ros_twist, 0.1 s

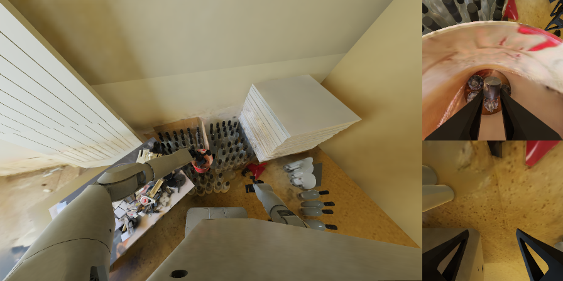R 323 -319 -153, 0 1 -100, 0 -100 -1, 89. L 517 108 61, 10 -40 -91, -91 -40 8, 29. Base. Camera 162 62 1002, 51 -1 -86, -1 -100 1

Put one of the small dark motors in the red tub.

right_twist: {linear: {x: 0.000, y: 0.000, z: 0.000}, angular: {x: 0.00, y: 0.00, z: 0.00}}
right_gripper: {position: 0.089}
left_twist: {linear: {x: 0.020, y: -0.029, z: 0.011}, angular: {x: -0.07, y: -0.02, z: -0.09}}
left_gripper: {position: 0.000}
cmd_vel: {linear: {x: 0.000, y: 0.000}, angular: {z: 0.00}}
